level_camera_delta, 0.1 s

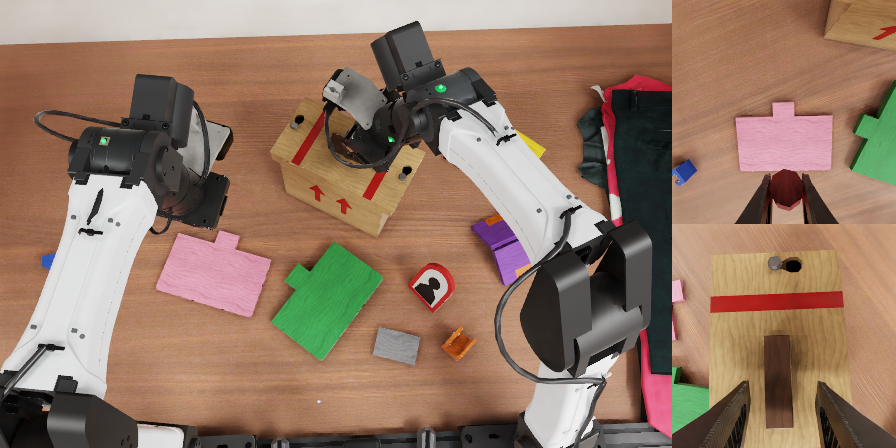R 27 723 404, -45 85 26, 52 1 85, 40. L -181 700 295, 5 97 23, 96 1 -28, 17. Camera 896, 0 93 36, 100 0 0

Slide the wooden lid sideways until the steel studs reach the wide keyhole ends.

R498516503498502498499 L478509478489500504483
